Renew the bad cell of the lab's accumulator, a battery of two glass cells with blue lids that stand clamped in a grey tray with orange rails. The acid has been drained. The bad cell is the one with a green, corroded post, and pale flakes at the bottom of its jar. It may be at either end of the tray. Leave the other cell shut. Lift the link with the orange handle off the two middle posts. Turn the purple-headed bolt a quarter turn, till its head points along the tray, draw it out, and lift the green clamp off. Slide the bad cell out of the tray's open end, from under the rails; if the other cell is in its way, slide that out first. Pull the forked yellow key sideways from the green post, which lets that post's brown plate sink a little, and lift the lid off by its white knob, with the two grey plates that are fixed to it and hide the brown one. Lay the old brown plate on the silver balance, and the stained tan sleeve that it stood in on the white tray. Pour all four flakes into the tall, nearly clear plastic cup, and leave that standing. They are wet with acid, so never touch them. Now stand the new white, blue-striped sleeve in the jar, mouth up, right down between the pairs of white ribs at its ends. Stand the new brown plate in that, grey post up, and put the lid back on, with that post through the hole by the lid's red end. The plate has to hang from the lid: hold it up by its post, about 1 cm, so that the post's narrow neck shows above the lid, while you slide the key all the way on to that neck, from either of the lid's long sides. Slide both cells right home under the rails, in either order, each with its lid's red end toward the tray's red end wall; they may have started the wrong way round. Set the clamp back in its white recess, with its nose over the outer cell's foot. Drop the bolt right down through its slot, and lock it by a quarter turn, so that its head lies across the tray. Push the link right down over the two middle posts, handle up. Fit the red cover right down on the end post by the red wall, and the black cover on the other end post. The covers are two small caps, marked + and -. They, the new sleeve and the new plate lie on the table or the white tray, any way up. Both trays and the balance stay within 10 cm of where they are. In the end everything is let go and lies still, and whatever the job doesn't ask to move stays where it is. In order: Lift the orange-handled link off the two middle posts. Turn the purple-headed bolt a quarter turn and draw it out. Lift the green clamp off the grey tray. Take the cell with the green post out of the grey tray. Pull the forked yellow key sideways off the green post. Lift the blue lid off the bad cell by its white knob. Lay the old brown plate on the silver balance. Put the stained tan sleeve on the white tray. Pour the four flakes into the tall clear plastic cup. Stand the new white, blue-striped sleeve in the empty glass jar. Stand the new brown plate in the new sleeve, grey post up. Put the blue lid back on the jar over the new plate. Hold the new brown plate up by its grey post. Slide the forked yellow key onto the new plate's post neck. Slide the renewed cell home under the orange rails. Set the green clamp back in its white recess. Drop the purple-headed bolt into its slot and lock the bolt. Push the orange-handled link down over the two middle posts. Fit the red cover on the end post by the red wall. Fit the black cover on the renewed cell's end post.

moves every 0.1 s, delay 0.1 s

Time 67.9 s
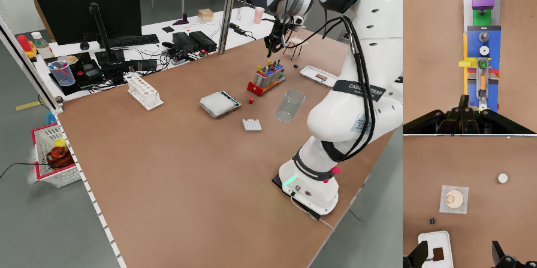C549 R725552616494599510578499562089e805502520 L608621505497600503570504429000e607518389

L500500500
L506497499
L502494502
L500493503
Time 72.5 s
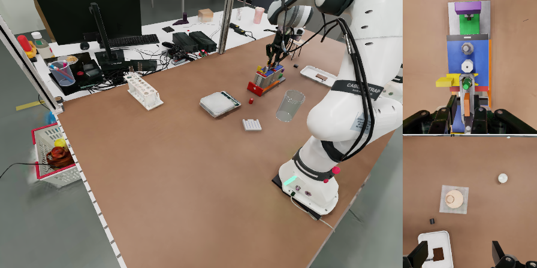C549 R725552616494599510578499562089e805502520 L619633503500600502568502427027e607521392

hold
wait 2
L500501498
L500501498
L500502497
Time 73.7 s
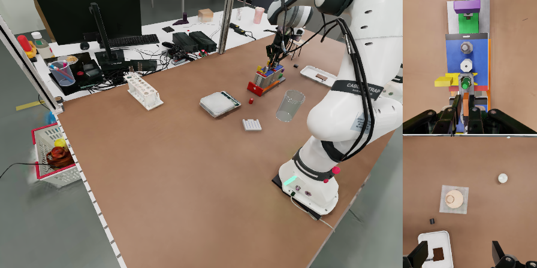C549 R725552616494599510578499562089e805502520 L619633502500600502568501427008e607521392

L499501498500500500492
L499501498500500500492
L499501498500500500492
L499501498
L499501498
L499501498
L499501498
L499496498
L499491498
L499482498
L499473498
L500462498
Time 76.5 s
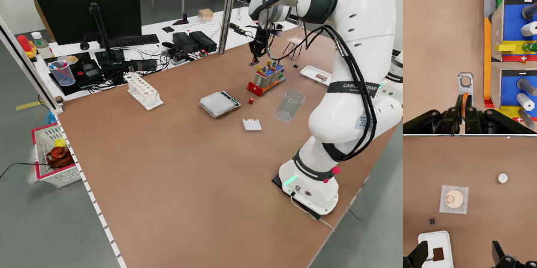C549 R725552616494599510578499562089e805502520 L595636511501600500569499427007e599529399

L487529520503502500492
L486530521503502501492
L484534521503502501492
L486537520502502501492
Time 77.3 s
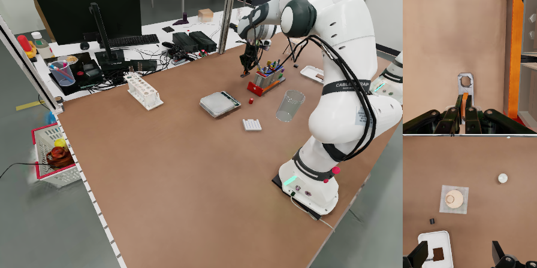C549 R725552616494599510578499562089e805502520 L588657515502600499569498427007e596542406

L496512514503501501492
L497510513503502501492
L497509512503502502492
L498509511503502502492
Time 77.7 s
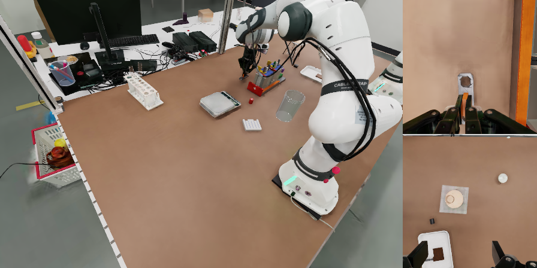C549 R725552616494599510578499562089e805502520 L588661516502600500569498427007e595544408

L498508511503502502492
L498508511502501501492
L498507511502501501492
L498504511503501502492
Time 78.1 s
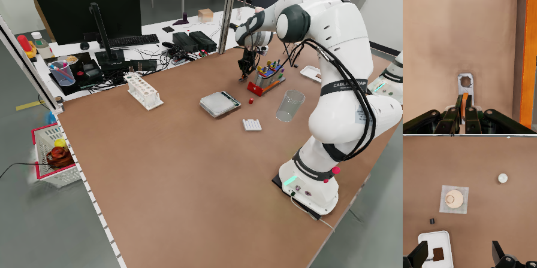C549 R725552616494599510578499562089e805502520 L588664516502600500569498427007e595546409

L498502511503501502492
L498500510503501502492
L498499510502501502492
L498498510502501502492
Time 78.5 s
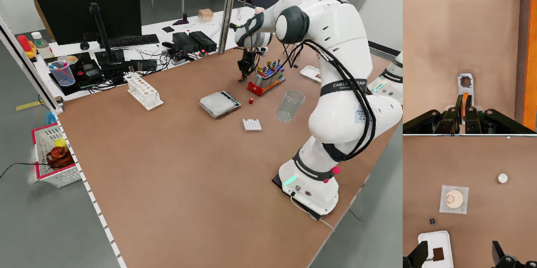C549 R725552616494599510578499562089e805502520 L587665516502600500569499427007e595547409

L499498510502501502492
L499499509502501502492
L499499509502501502492
L499499509502502502492
L499499509502501502492
L499499509502501502492
L499499509
L499499509
L499499509
L499499508
L500500506
L500500504
L500500503
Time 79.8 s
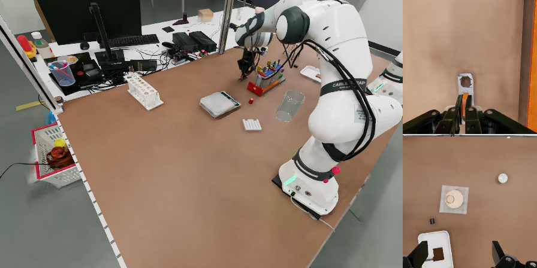C549 R725552616494599510578499562089e805502520 L588664518501600502568501427007e595547409

L499500502
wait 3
L500501501
L500503501
R492508492499500499460 L500505501
R485516484498500498460 L500506501
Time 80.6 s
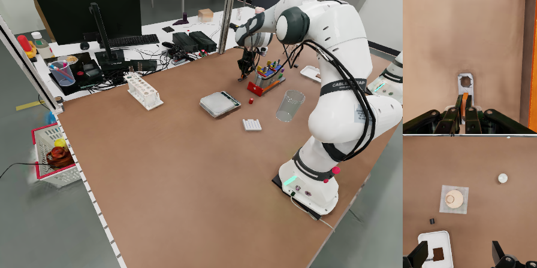C549 R725552616494599510578499562086e804502520 L587665518501600502568501427007e596548410

R477524475497500497460 L500506501
R472529471496500497460 L500505501
R472530471497500497460 L500504501
R472530472497501497470 L500504500
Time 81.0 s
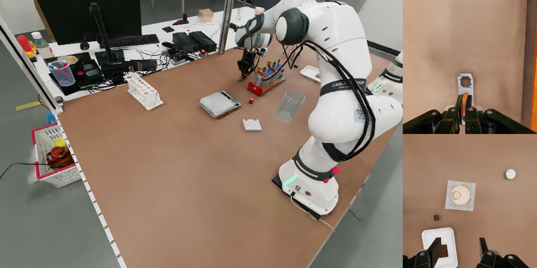C549 R718559608497600506577499564048e802503520 L587666518500600502568501427007e596548410

R473530472497501497479 L500503500
R472529472497501497489 L500503500
R479521481 L500503500
R479521481498501499500 L500503500500500500520
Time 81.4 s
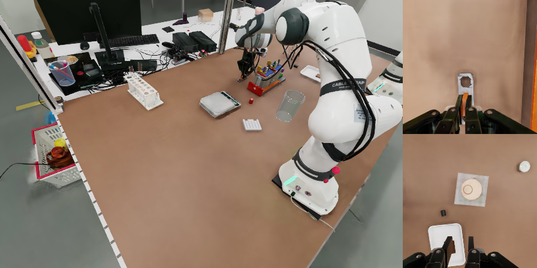C549 R710568599501600502576498565026e799503521 L587666518500600502568501427007e596548410

R478523480498502499500 L500503500500500500520
R474526475498502498500 L500503500500500500520
R478521479 L500502500500500500511
R477522478498501499500 L500495501
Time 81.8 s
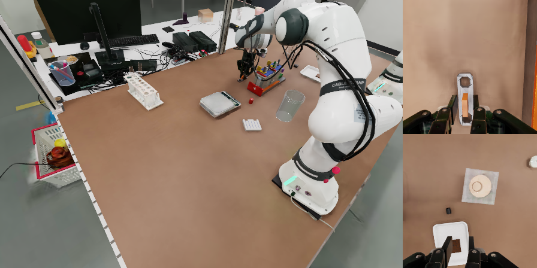C549 R704574593504600499576498565027e796505522 L587667518501600502568501427028e596549410

R476524478497501499500 L500488501
R473527475497501498500 L500482500
R478521479497501499500 L500484498
R476522478497502499500 L501477493
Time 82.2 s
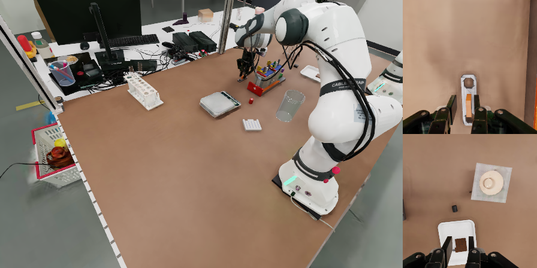C549 R698581587507600497576497565027e792506523 L587665520500600504568502427028e596548410

R474522477497502499500 L502471489
R470524474496502499500 L503464486
R474518479497502500500 L503469484497500499500
R472519479497502500500 L505466477497500499500
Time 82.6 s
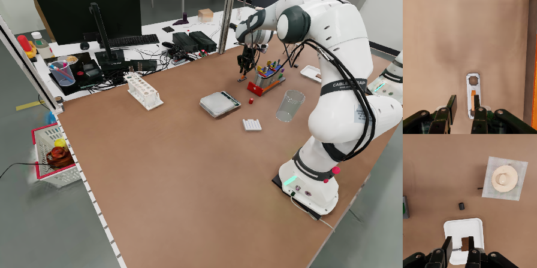C549 R692588580510599494575497566027e787508524 L586658522499600505568504427028e596545409

R471520478496502499500 L507465470497500498500
R468523474496502499500 L508461464496500498500
R472518480496501499500 L508468465496500498500
R471520479496501499500 L509465461496500497500
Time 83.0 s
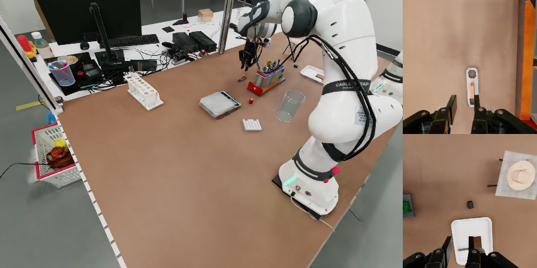C549 R686595573512599492575497566027e782511525 L586649519498600505567505426028e597539405

R470520478496502499500 L510463456497500497500
R467523474495502499500 L511459452497499497500
R472517479496502499500 L510466457497499497500
R471519478496502499500 L510464455497499497500
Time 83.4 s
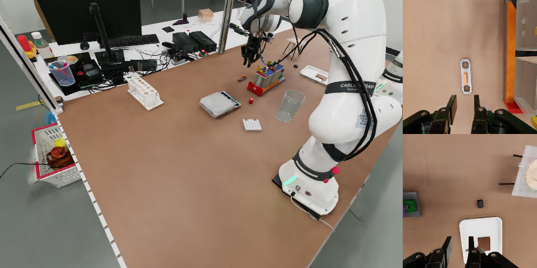C549 R679602566514598488575497567027e777514527 L587640513498600505567505426028e597531399

R470520477496502498500 L511463453496499497500
R468523473495502498500 L512460450496500496500
R474517478496502498500 L511468456497500497500
R473519477496502498500 L511466455497500497500
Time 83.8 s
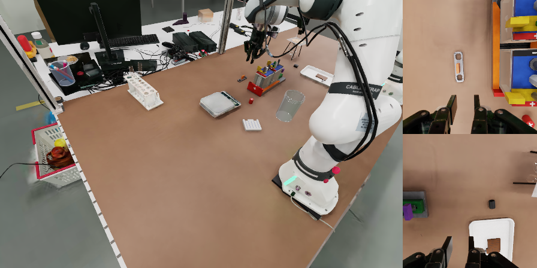C549 R672609560516598486574498567027e770519528 L588630506498600505568505427028e599523392

R472519476495502497500 L512466453497500497500
R470522472495502497500 L512462451497500497500
R476516478495502497500 L511469457497500497500
R475518476495502497500 L511468456497501497500
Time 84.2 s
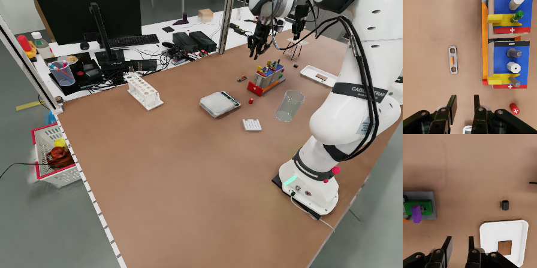C549 R665616554517597483574498567027e764525529 L589620499498600504568505427028e601516384

R474518475495502496500 L511467454497501497500
R471521472494502496500 L512463452497501497500
R476516477495502497500 L510471458498500497500
R474518476495502497500 L510470458498500497500
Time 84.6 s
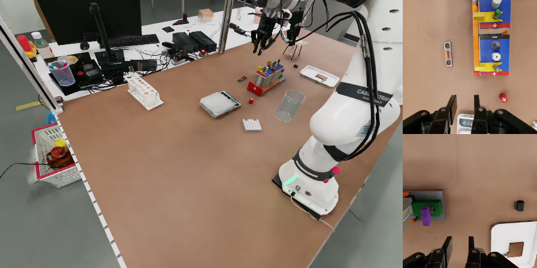C549 R659623547520596480574498567027e757532529 L590611492498600504568504427028e603510376

R473519475495502496500 L511470456498500497500
R471521471495501496500 L511467454497501498500
R475517477495501497500 L510474460497501498500
R478520477496502497500 L510477463498501498500
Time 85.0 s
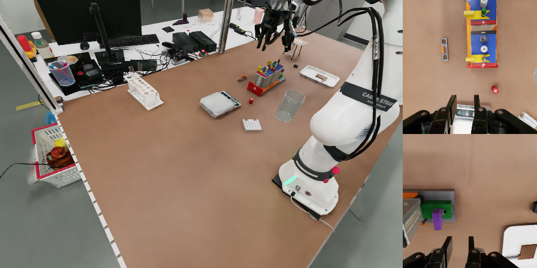C549 R652629540523595478573498568027e750542529 L590601485498600504568504427028e606506368

R481519480496502497500 L510482465498501497500
R483518481496502497500 L510485467497500497500
R485516482496502498500 L509487469497500497500
R488511485496502498500 L509491473498500497500
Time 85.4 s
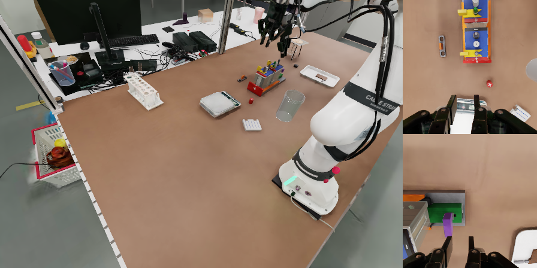C549 R648636535525594476573498568027e745551528 L591596481498600504568504427028e608504363

R491509488497503499500 L509495477498501497500
R494507490497503499500 L508499480498501497500
R496506490498502499500 L508501482497501497500
R497505490498502499500 L507502483497501497500
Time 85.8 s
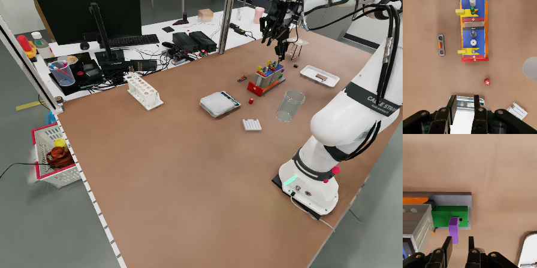C549 R647640533525593474573499568027e743556527 L591594479498600504568504427028e609503361

R496505490498502499500 L507502483497500497500
R496506490498502499500 L507502484498500497500
R496507490498503500500 L507501484498500497500
R496505491498503500500 L507501484498500497500
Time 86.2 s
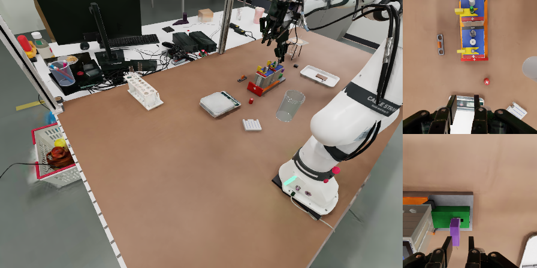C549 R647642532527593474573498568027e743557527 L591594479498600504568504427028e609503361

R496502493498503500500 L507501484498500498500
R495500494 L508501484498501498500
R495499495 L508501484498501498500
R495499495 L507501484498501498500
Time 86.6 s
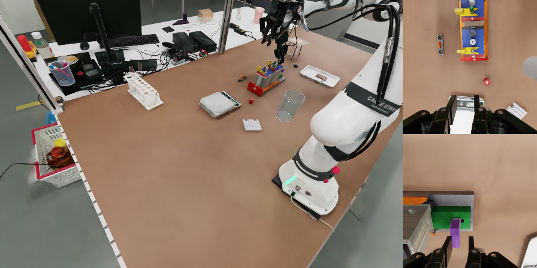C549 R647643532527593474573498568027e743558527 L591594479498600504568504427028e609503360

R495499495 L507501484498500498500
R495499495 L507501484498500498500
R495499495 L507501484498500498500
R495499495 L507501484498500498500
R496499496 L507501484498500498500
R497499497 L506500486
R499499498 L504499490
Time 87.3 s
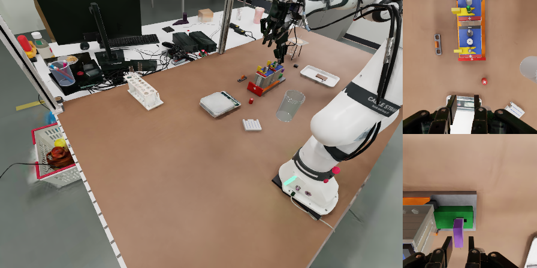C549 R646643531526593472574499567027e742558527 L593595477499600503568503427028e609503360

L502499494
L501500497
hold
hold
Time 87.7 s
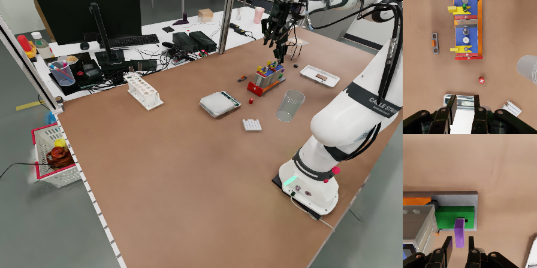C549 R646643530526593472575500567027e742558527 L593594475499600502568502427028e610502358

hold
hold
hold
hold
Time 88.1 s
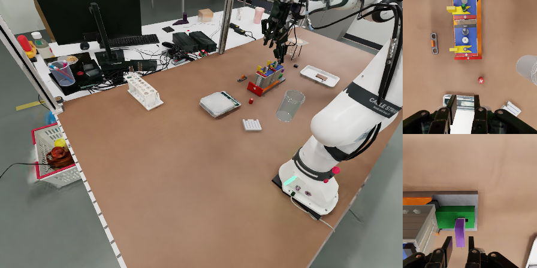C549 R646643530526592472575500566027e742558527 L593595475500600502568502427028e610502358

R502504497
R503507495
R504512493
R505515492500499500500
R505516493
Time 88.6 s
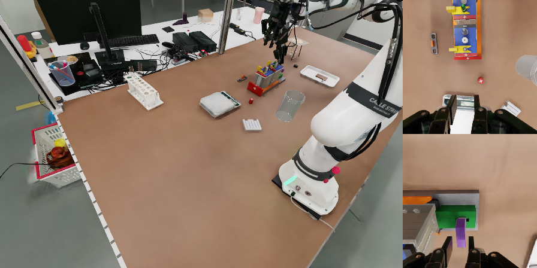C549 R646645529526592472575499567027e742559526 L593595475500600502568501427028e610502358

R505515494
R505513496
R506511497
R505508498
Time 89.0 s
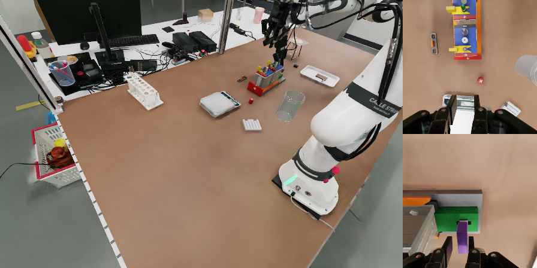C549 R646649527526592471574499567027e742559526 L593595475500600502568501427028e610502358

R506507498
R506506498
R505504499
R505502499
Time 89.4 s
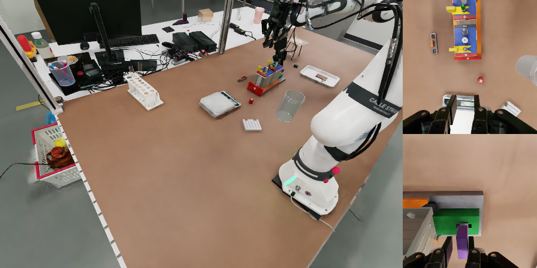C549 R647651527526592471575499567027e742559526 L593595475500600502568501427028e610502358

R505500500
R505500500
R505499500
R505499500
R505499500
R505499500
R505499500
R506500500
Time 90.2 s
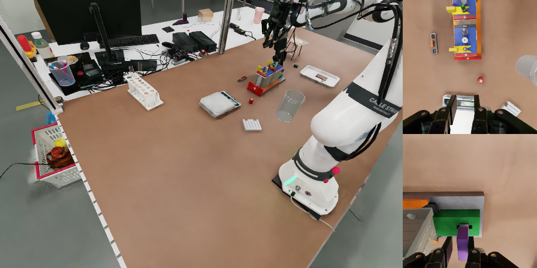C549 R646651527525593472575500567027e742558526 L593595475500600502568501427028e610502358

R508501500
R508502500
R507504501
R507505501
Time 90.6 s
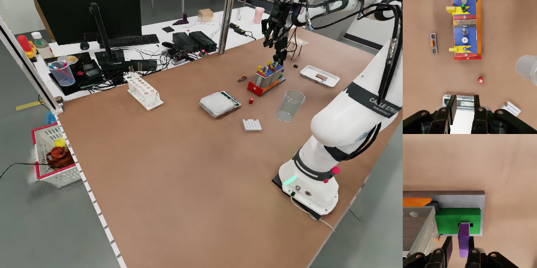C549 R646650526525593472575500567027e743556526 L593595475500600502568501427028e610502358

R506505501
R506505501
R506504501
R506504501
R506504501
R506504501
R506504501
R505504502
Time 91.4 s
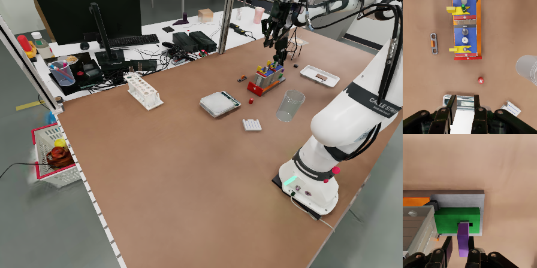C549 R647650526525593472575500567027e743556526 L593594475500600502568502427028e610502358

R503503501
R502501501
hold
hold
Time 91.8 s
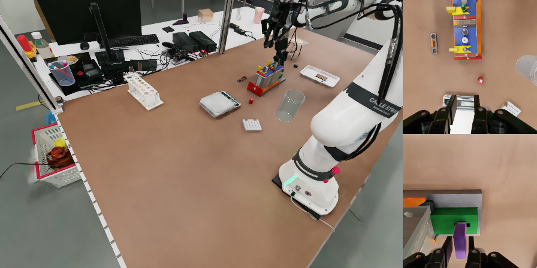C549 R648651526526592472575499566027e743556526 L593594475500600502568501427028e610502358

hold
hold
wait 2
R500501501500499500473
R500500500500499500473
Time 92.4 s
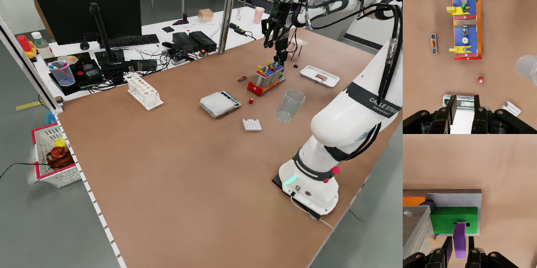C549 R648651526526592472574499567024e743555526 L593595475500600502568501427028e610502358

R500500500500500500476
R500500500500500500484
R500500500500500500485
R500500500500500500485
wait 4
R499500500501505500490
R499500500501510500490
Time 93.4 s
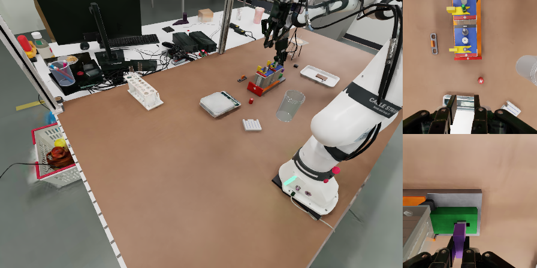C549 R648651526526592472574500567015e743555526 L593595475500600502568501427028e610502358

R500500500502517500490
R500500500502522500490
R500501500502526500490
R500501500502528500490
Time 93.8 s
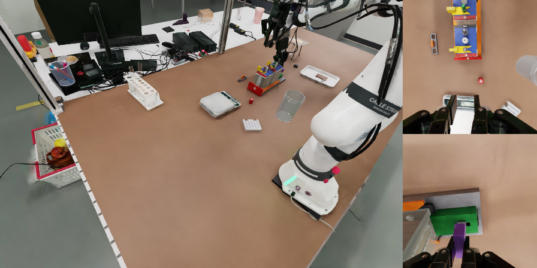C549 R648651526520592468585500553015e745550527 L593595475500600502568501427028e610502358

R500500500502529500490
R500500500501530499490
R500501500502530499490
R500500500502529499490
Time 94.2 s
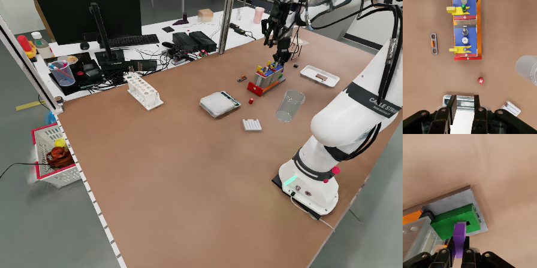C549 R647651526510592463596500527015e749543528 L593595475500600502568501427028e610502358

R500500500502529499490
R500500500502529499490
R500500500502529499490
R500500500502529499490
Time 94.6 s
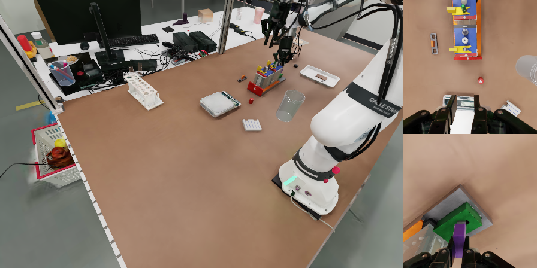C549 R647651526500592462600500499015e753537527 L593595475500600502568501427028e610502358

R500500500502529499490
R500500500501529499490
R500500500502529499490
R500500500502529498490
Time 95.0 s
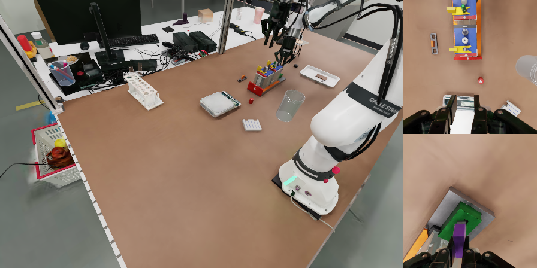C549 R647651527489592463596500471015e756532525 L593595475500600502568501427028e610502358

R500500499502528498490
R500500499502528498490
R500500499502528499490
R500500499501527499490
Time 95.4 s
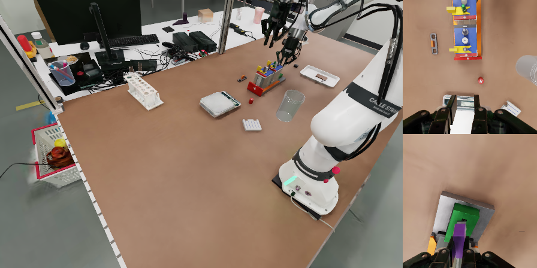C549 R647651527479592468583500445015e759528522 L593595475500600502568501427028e610502358

R500500499500524499490
R500500499500521499490
R499500499500514499490
R499500498500508499490
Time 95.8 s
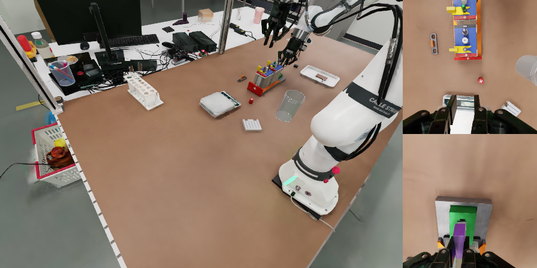C549 R647651527472592473570500428015e760525520 L593595475500600502568501427028e610502358

R499500498500504499490
R498500498
R498500498
R498500498
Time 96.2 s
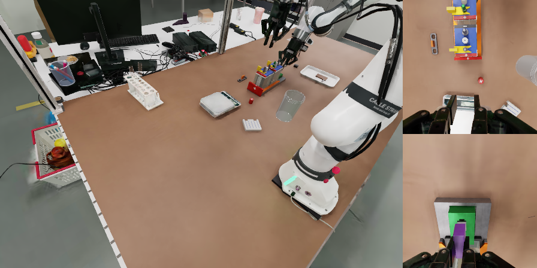C549 R647651527472592474568500427015e760525519 L593595475500600502568501427028e610502358

R498500498
R498500498
R498500498
R498500498
R498500498
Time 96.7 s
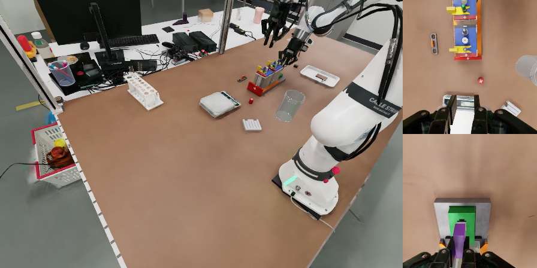C549 R647651527472592474567500426015e760525519 L593595475500600502568501427028e610502358

R498500498
R498500498
R498500498
R498500498
R499500498
R498500498
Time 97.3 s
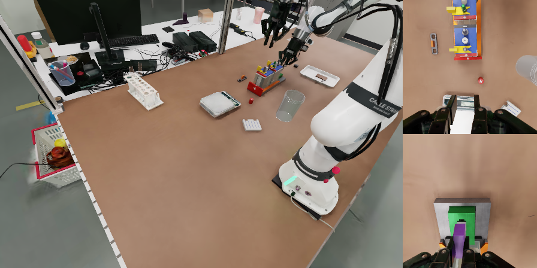C549 R647651527472593475567500425015e760524518 L593595475500600502568501427028e610502358

R498500498
R498500498
R498500499
R498500499
R498500499
R498500499
R498500499
R498500499
R498494499
R498489499
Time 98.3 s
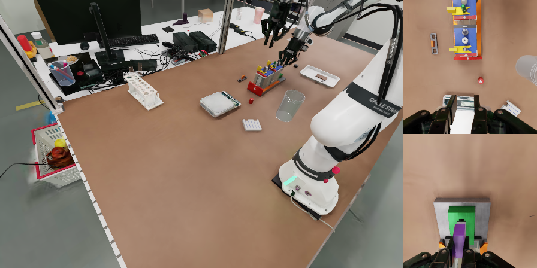C549 R647651527472593474567500426015e761524518 L593595475500600502568501427028e610502358

R499480500
R500473500
R501466500
R502463500501500500490
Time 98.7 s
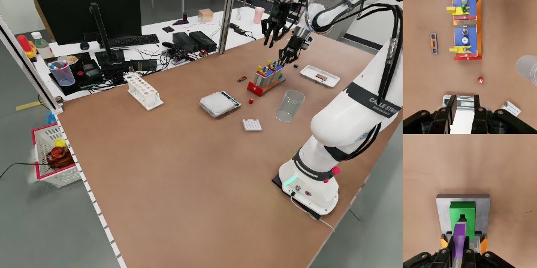C549 R646646527473593474567499426015e762523518 L593595475500600502568501427028e610502358

R506469503505499499490
R509476505508498497490
R515489508513496495490
R519499511517495493490
